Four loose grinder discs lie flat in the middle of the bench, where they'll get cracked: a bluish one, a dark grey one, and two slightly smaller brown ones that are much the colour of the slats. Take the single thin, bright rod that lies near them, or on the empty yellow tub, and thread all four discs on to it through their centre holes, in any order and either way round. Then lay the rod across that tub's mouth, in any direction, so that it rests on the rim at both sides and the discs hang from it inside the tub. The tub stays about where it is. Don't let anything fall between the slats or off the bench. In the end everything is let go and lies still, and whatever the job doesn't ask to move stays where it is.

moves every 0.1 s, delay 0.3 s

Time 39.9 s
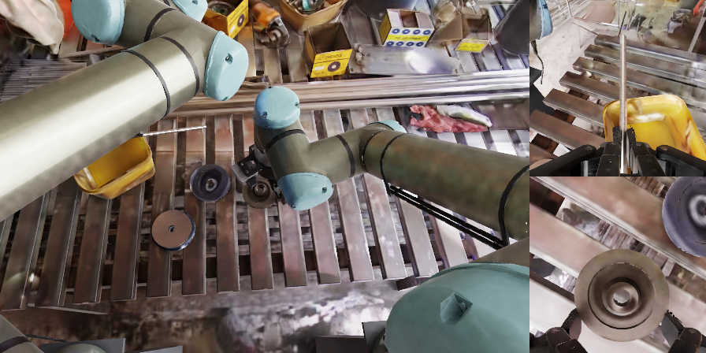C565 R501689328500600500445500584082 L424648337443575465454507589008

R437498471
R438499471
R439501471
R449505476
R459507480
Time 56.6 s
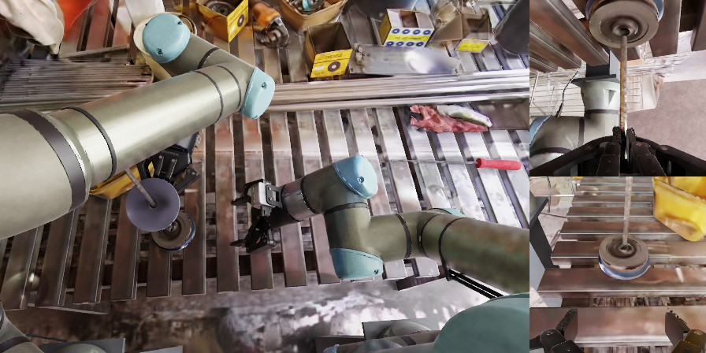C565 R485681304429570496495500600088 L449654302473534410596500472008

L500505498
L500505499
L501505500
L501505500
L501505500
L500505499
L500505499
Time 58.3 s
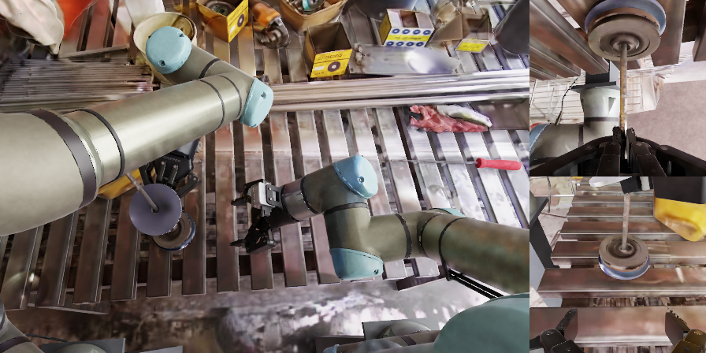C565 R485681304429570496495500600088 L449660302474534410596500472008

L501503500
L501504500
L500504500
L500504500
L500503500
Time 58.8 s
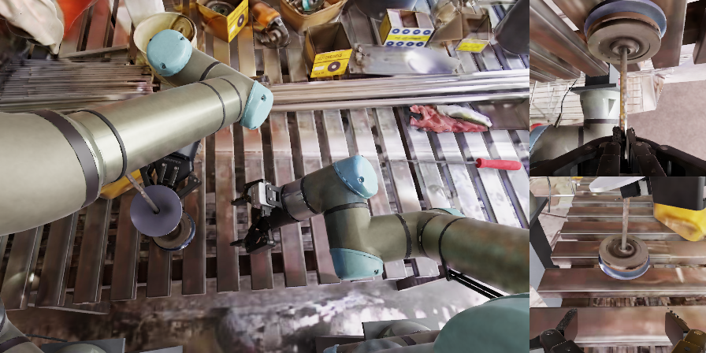C565 R485681304429570496495500600088 L449662302474534410596500472008

L500503500
L500503500
L500504500
L500504499
L500504499
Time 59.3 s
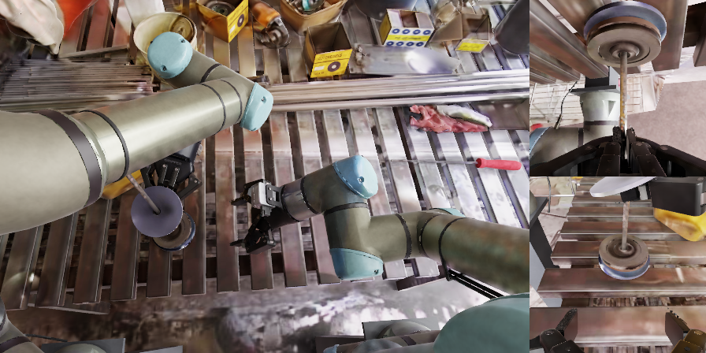C565 R485681304429570496495500600088 L449663302474534410596500472008

L500503500
L501502500
hold
hold
hold
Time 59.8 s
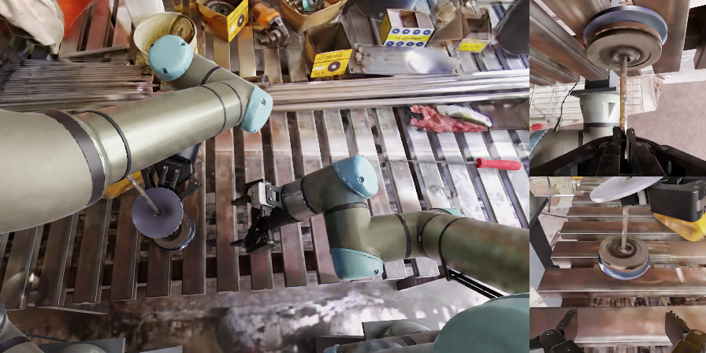C565 R485681304429570496495500600088 L449664302474534410596500472008

L502501499501500499493
L504501499502500499493
L505509497504501499493
L505516496506501500493
L503530495509500500493
L501537495510500501493
L500536495514500501493
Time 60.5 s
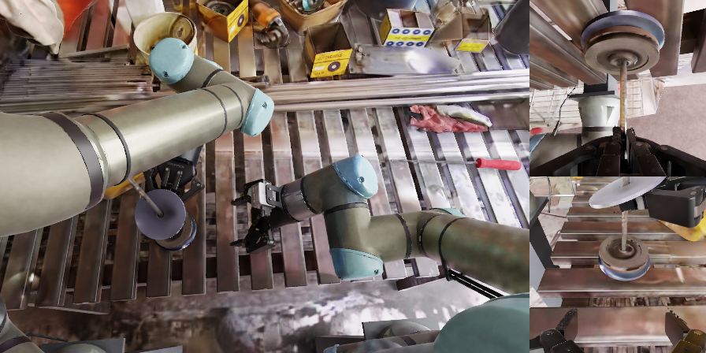C565 R485681304429570496495500600088 L451668301473538411596501471008

L501529494518500502493
L501516493523500502493
L501507492526500502493
L501499492527500502493
L501498492528500502493
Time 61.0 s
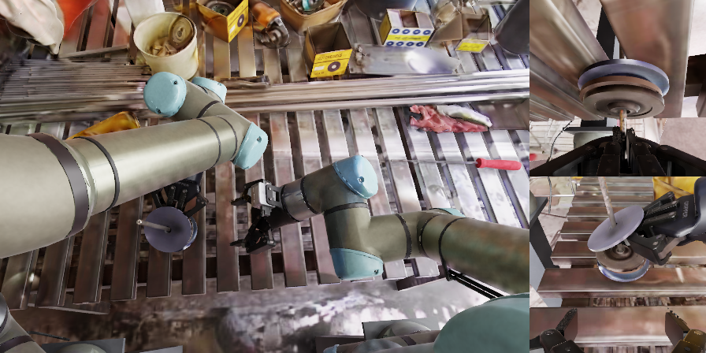C565 R485681304429570496495500600088 L451682298473558423596509473008

L501498493528500502493
L500498493528500502493
L500498495528500502493
L500499495528500502493
L501500497528500502493
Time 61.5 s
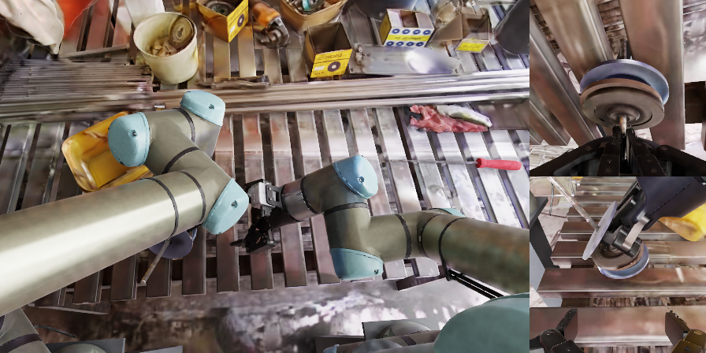C565 R485681304429570496495500600088 L452682294471585455595522480008

L501501497528500502493
L500501498528500503493
L500502499528500502493
L500501500527500502493
L500500501527500502493
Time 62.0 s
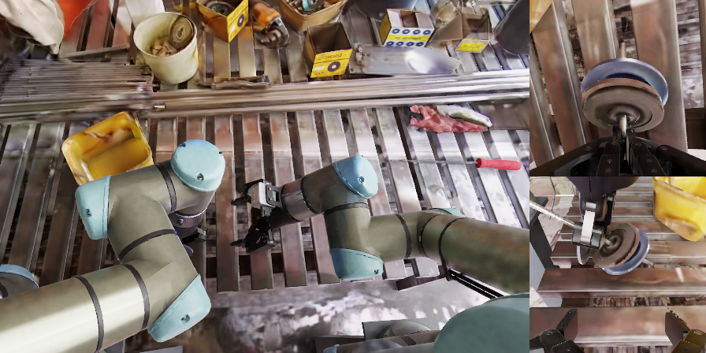C565 R485681304429570496495500600088 L452682292468595496595531492008

L499489502524499502493
L498478503521499501493
L496459507514495497493
L493448510510493495493
L488444518505489492493
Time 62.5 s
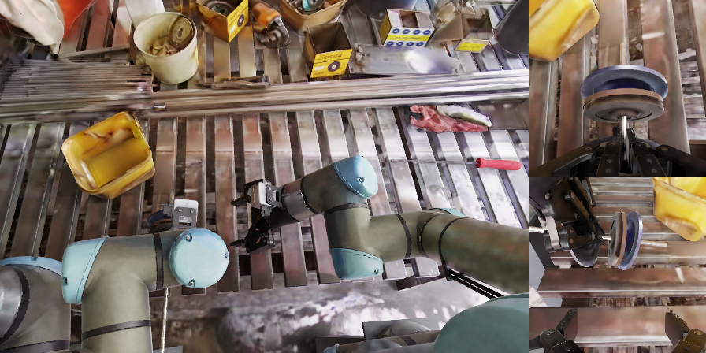C565 R485681304429570496495500600088 L451679293466588533594534506008

L483449523504488491493
L474465534502486490493
L469478541502487491493
L462492549502487492493
L461496552502487491493
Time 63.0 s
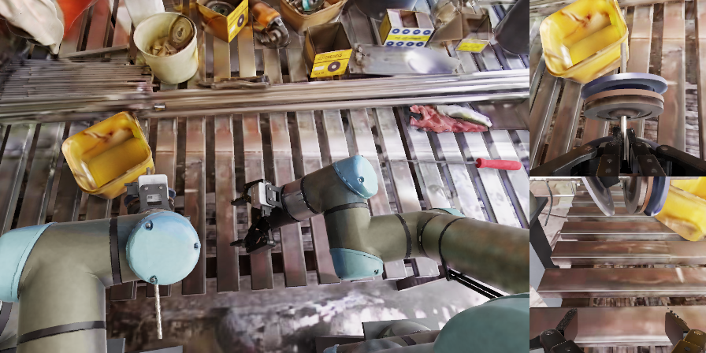C565 R485681304429570496495500600088 L445657301470588536594522524008

L458500554502487491493
L459500554501487491493
L461500551501487492493
L463499549501487492493
L471499537501491494493
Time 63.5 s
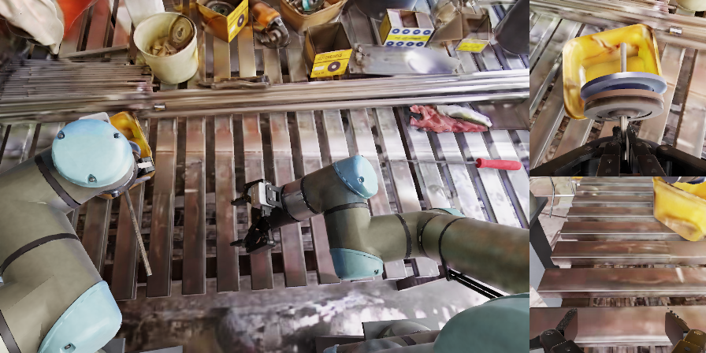C565 R485681304429570496495500600088 L427655325475591532589509544008

L479499527501494496493
L491499512501497498493
L496499506
hold
hold
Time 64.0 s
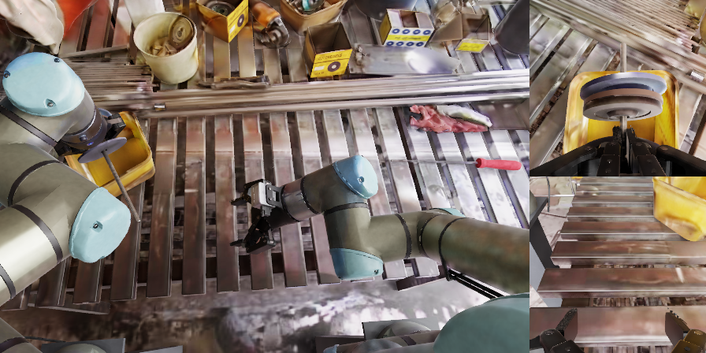C565 R485681304429570496495500600088 L416655340479593530583501556008

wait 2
L500505500501500501493
L500512500502500502493
L500525500505500503493
L500533501506500504493
L500534500505500504493
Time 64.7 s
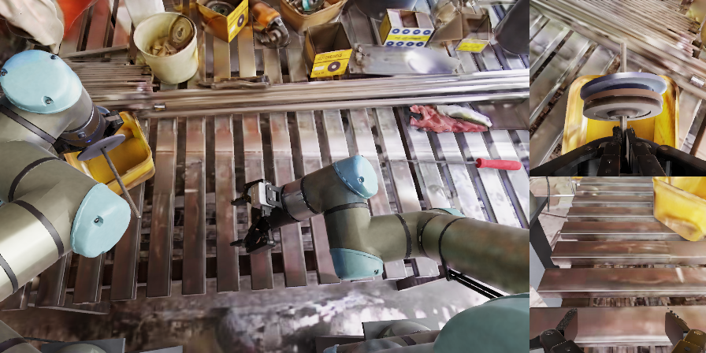C565 R485681304429570496495500600088 L415657341478592531583501556008

L500529500504500503493
L500518500
L500512500
L500504500
L500503499
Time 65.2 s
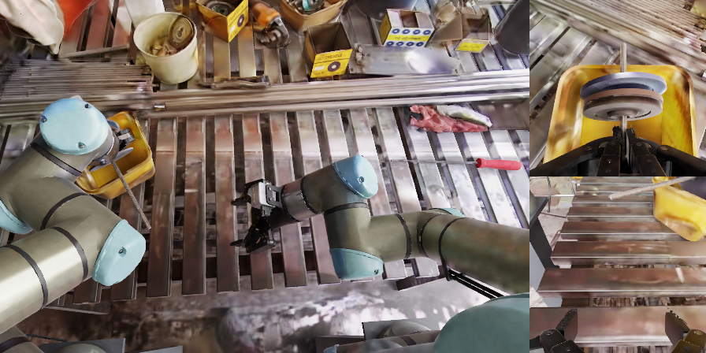C565 R485681304429570496495500600088 L415670341474589538583500556008

hold
hold
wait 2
L500500500499500500525
L500500500499500500525
L500499500500500500525
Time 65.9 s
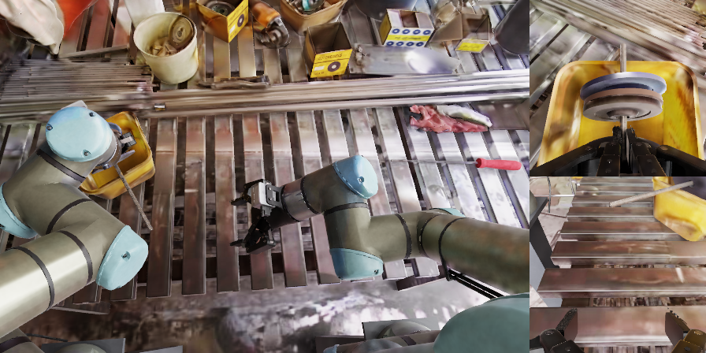C565 R485681304429570496495500600088 L416671341474589538583500556008

L501498499500500500514
L503490496
L505483494
L508467490
L510456488
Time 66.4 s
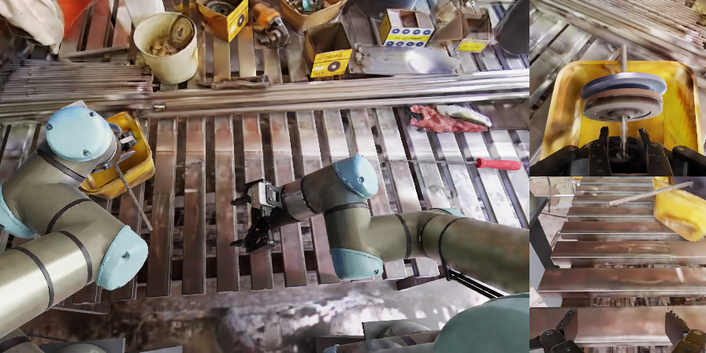C565 R485681304429570496495500600088 L416670340474589538583501556033

L511445486
L511443486
L509453488
L507466492
L503485496
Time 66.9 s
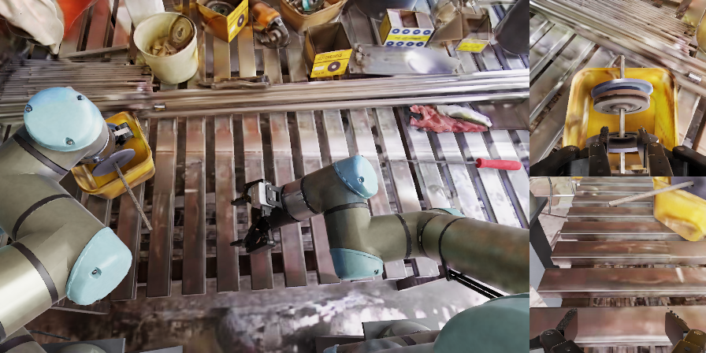C565 R485681304429570496495500600088 L420651335474589537583501556033

L501493499
hold
hold
hold
hold
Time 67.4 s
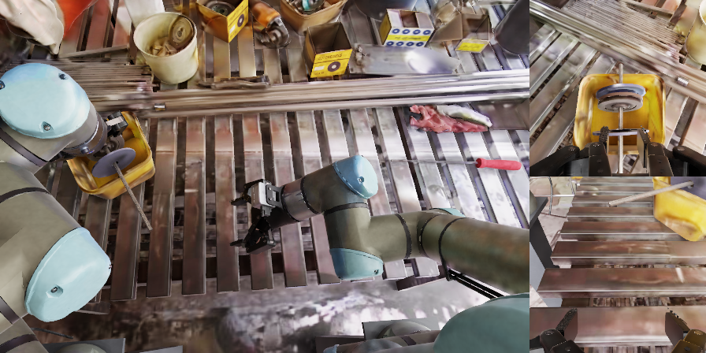C565 R485681304429570496495500600088 L421642332474589538583500556033

hold
hold
hold
hold
hold
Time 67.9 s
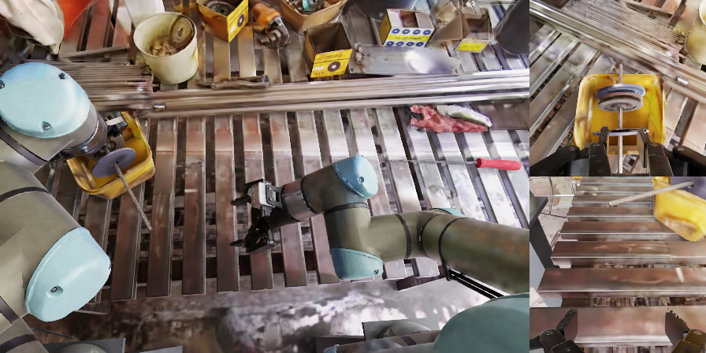C565 R485681304429570496495500600088 L421642332474589538583500556033

hold
hold
hold
hold
hold
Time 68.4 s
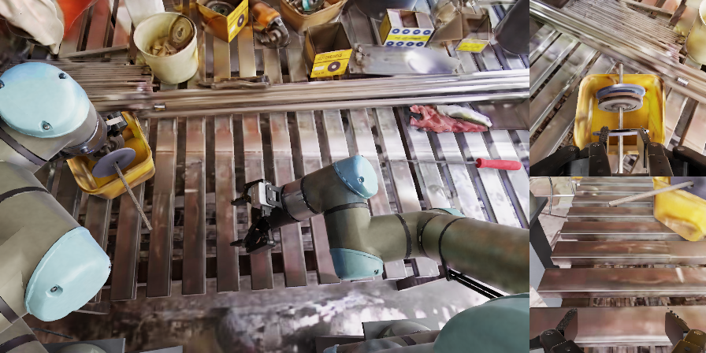C565 R485681304429570496495500600088 L421642332474589538583500556033

done
